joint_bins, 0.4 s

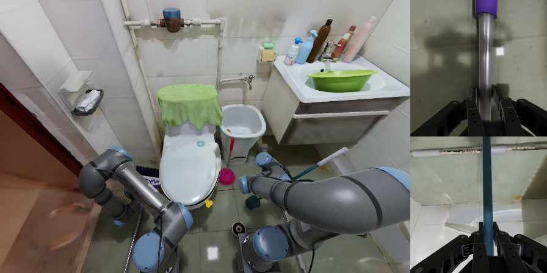R joints -81 -89 -146 -49 46 -71, 318 -503 465, -5 -72 -69, 100 -8 0, 17. L joints -42 -166 -112 8 90 52, 403 482 13, 0 0 -100, -8 -100 0, 31. Camera -118 26 1369, 67 -4 -74, -6 -100 0

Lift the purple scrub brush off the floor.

128 128 128 128 128 128 0 128 128 128 127 128 128 0
